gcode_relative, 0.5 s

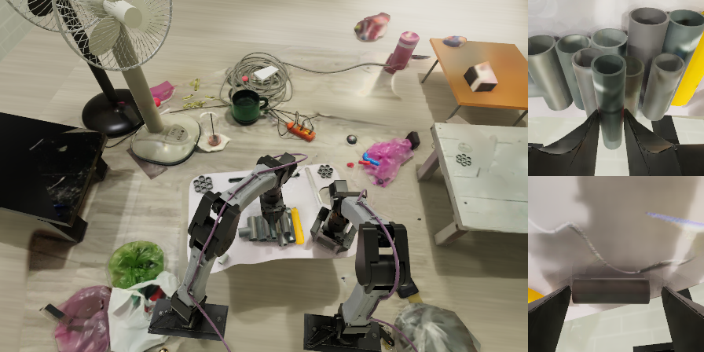R 271 -187 16, -1 -1 -100, -42 -91 1, 86. L 317 11 76, -1 -1 -100, 21 -98 1, 22. Camera -110 21 985, 55 3 -84, 9 -100 2

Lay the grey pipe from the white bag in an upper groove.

T1 G91 G1 X-0.2 Y0.8 Z0.1 A0.0 B0.2 C0.0 S86.7
T2 G91 G1 X-1.6 Y0.5 Z0.4 A0.0 B0.0 C0.0 S0.0
